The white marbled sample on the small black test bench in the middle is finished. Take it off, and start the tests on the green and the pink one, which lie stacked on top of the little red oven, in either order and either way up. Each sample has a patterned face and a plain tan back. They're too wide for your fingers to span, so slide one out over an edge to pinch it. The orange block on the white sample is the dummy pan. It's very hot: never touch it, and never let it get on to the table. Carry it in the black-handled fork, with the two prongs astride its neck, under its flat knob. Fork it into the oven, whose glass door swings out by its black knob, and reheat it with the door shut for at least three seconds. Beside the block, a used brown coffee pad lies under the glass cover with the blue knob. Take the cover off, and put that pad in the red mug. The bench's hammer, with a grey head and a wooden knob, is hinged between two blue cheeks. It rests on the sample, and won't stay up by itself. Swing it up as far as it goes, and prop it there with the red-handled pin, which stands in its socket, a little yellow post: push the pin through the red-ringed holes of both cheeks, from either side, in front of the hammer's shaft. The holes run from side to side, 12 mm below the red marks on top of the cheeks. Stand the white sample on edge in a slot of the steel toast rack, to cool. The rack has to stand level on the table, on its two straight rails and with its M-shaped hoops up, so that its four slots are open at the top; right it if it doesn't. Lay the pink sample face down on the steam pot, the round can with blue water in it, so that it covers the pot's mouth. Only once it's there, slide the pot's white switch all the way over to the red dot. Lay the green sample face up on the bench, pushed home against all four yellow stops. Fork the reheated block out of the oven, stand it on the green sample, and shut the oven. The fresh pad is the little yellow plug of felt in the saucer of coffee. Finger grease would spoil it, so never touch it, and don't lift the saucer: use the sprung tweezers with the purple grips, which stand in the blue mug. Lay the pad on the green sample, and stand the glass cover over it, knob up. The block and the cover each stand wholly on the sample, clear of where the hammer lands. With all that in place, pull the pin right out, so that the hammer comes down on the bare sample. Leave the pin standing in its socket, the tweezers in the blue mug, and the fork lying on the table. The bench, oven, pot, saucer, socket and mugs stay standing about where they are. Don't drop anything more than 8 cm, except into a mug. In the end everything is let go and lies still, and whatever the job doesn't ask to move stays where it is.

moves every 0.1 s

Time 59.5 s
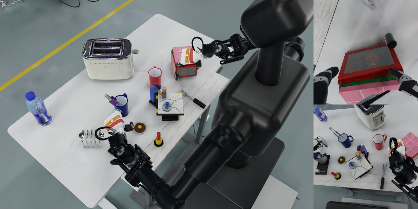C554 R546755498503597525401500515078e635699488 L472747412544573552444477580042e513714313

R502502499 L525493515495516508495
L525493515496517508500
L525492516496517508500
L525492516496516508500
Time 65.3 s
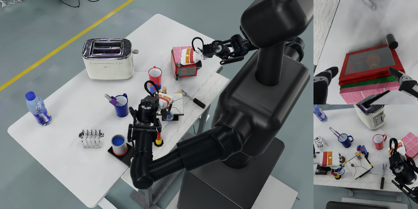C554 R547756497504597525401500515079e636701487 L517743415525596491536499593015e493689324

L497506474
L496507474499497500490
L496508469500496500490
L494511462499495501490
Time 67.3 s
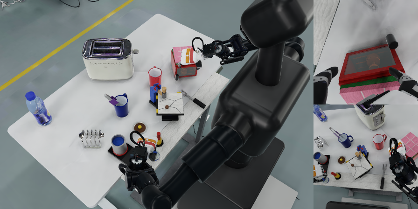C554 R547756497504597525401500515079e636701487 L501769382526597496515500599015e503686303

L501508500
L501508500
L500507500
L501507500
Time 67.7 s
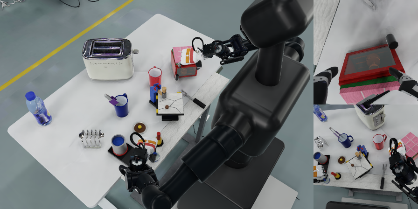C554 R547756497504597525401500515079e636701487 L501772382526597496515500599015e502687304

L501507500e497501505
L501506500e496501505
L496501504501500501524
L498500502500500500524
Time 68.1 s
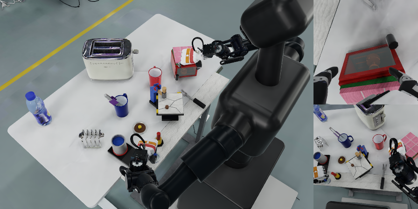C554 R547756497504597525401500515079e636701487 L502774381526597496515500599022e502688305

L500500501500500500515
L500500500500500500505
hold
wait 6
R493484487500495500496 L499483501499498498500
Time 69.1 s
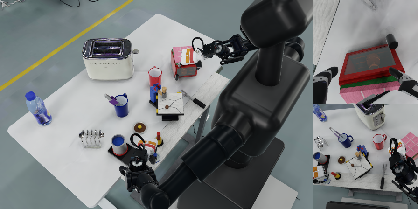C554 R547755496504597524401501514079e635700487 L502773382527596496515500599029e502687305

R486468473500490500500 L498466501499496497500
R481467470501488502483 L494468501498493496500
R483477471501489502484 L493480499496491494500
R485483471500490501495 L493484500496491493500
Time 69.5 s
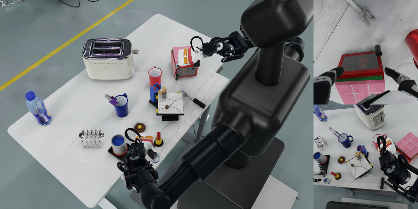C554 R541745485500597525400500499064e630699489 L500762382536593496504503600029e502680303

R484486470500489500485 L493484501496491493500
R483487469500488500484 L493484501496491493500
R484488469500489501500 L494484501496491493500
R484490469500489501490 L494484501496490493500
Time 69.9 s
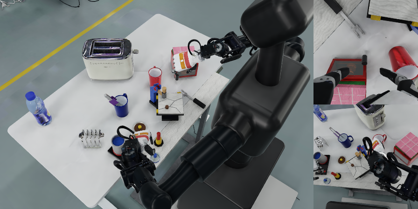C554 R535740472496597524401500483044e622698489 L498755383548588496491509599029e502677302

R483493468500488500489e477488504 L493484501497490493500
R483493469501488501500e476485504 L493484501497491494500
R483494471501489501500 L494484501496491493500
R483497469500489500500 L494484501496491493500
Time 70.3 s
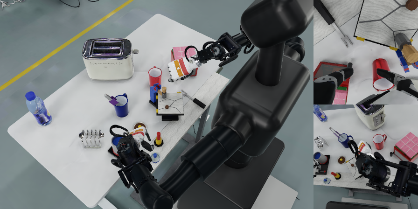C554 R528739459492597523406500467037e613695489 L496749384558582499478516596029e502674301

R483498469500488501500 L493484501496491494500
R483500469500488501500e475488498 L494484501496490493500
R484504469501489500500e474487496 L494484501496490493500
R484504470501489500500 L494484501496491493500
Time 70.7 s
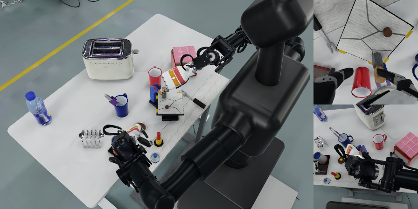C554 R522740446488597521412500452037e603692488 L494742384567574504467525591029e503671301

R485511473500490501500 L496490501498495497500
R487515479501492501500 L498497500
R492516482501493500500
R492512485500495500500
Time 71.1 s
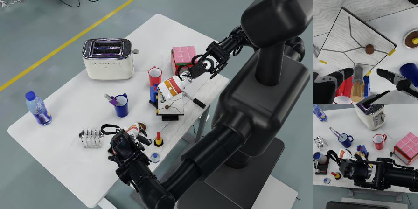C554 R517746437485597520418499442037e597692485 L494741384567574505465526590029e503670301

R496506493e491493498
R498506498e495493500
R498508502
R499510501
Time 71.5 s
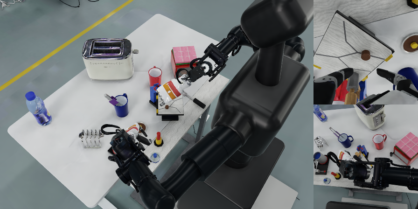C554 R516749436485597520419500441036e595692484 L493741384567574505465526590029e503670301

R500509500
R500507500
R499506500
R499507500e497495500
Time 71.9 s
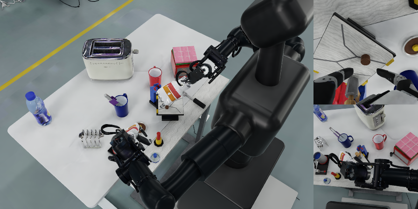C554 R516752435485597520419499441036e595693483 L493741384567574505465526590029e503670301

R499507500e496494501
R499504501
hold
hold
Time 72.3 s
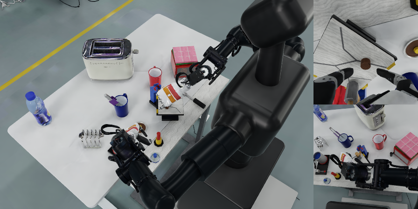C554 R516754435485597520419500441036e594692483 L493741384567574505465526590029e503670301

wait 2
R499503501
R499506501
R501507501
R501506500
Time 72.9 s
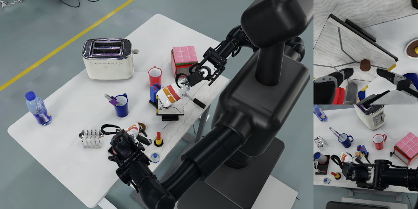C554 R516756436485597520419499441036e594692483 L493741384567574505465526590029e503670301

R501505500
R501505500e497495501
R501504500500499500488e497494501
R499500501501499500488
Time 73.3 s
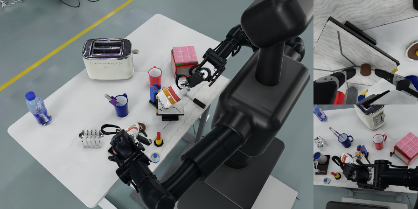C554 R516758436485597520419499441027e594691483 L493741384567574505465526590029e503670301

hold
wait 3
R500501500
R500502500
R500502500500500500478
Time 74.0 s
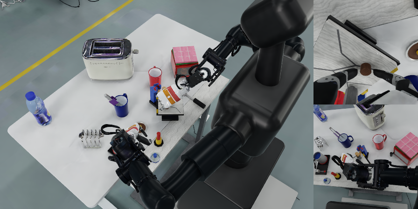C554 R516758436485597520419500441019e593691483 L493741384567574505465526590029e503670301

R500501500500500500478
R500501500500500500490
R501501500499500500490
R501501499499500500490
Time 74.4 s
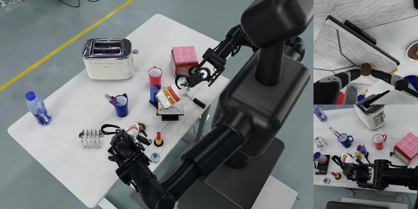C554 R516758436485597520419500441015e593691483 L493741384567574505465526590029e503670301

hold
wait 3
R501485501
R502469502
R505464511494506502490
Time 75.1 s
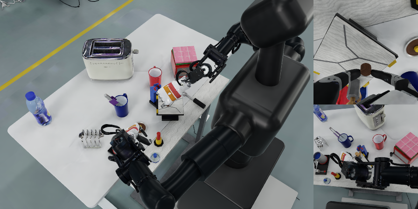C554 R517750436486597518418498442015e595688485 L493741384567574505465526590029e503670301

R512468518489512502490
R514478523488515500490
R513485522487514500490
R510490523487514500490
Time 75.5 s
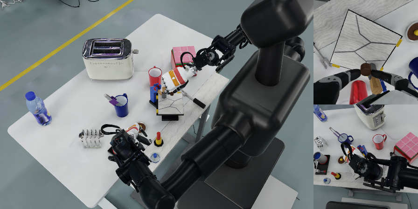C554 R522742445487599502409489461015e607687490 L493741384567574505465526590029e503670301

R508491524487514501490
R506492524487514501490
R505495524487514500490
R501496525488514500490e521509500
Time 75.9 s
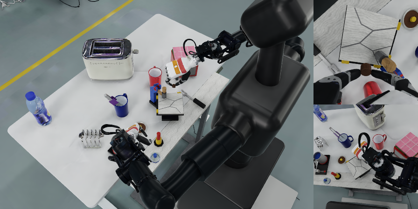C554 R524739454485598486403483482015e617688492 L493741384567574505465526590029e503670301

R499497526488515500490e518510499
R498499524487514500490
R496500526487514501490
R494501526487514500490
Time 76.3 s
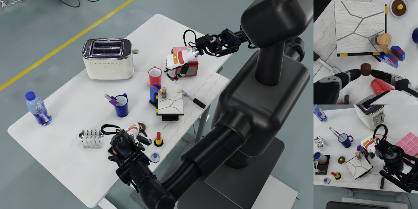C554 R523738464480594471402481506015e622691492 L493741384567574505465526590029e503670301

R493502526487514500490
R489502526487514501490
R488504526487514500490
R486505525487514500490
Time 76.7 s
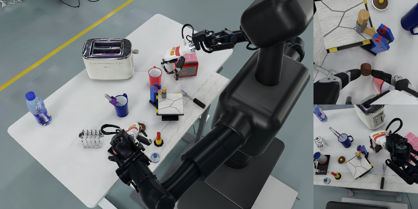C554 R519739475473587458406485529015e622694491 L493741384567574505465526590029e503670301

R483505525487514501490
R481508526487514501490
R479510526487514500490
R478512524488513500490
